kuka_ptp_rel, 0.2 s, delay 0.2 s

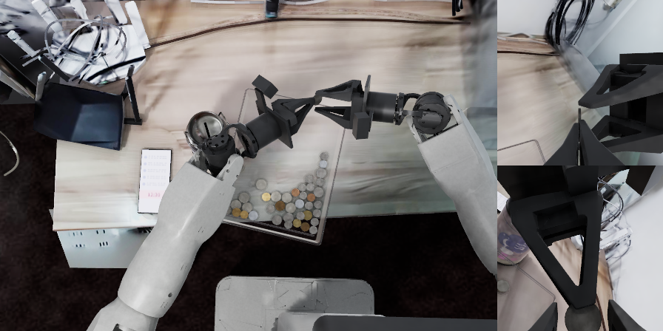R joints -15 -29 30 98 3 20 52, 541 12 225, 14 97 -22, 75 4 66, 34. L joints 0 28 -21 -110 59 31 12, 538 35 223, 57 -81 -17, -59 -54 60, 1. Camera 211 143 1244, 19 1 -98, 3 -100 0

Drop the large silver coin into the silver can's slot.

R: PTP_REL {A1 1.19, A2 -0.18, A3 -0.25, A4 0.16, A5 -0.04, A6 -1.89, A7 0.01}
R: GRIP(33.9)
L: PTP_REL {A1 -2.62, A2 0.62, A3 2.82, A4 -3.49, A5 0.74, A6 1.35, A7 -3.84}
L: GRIP(0.0)
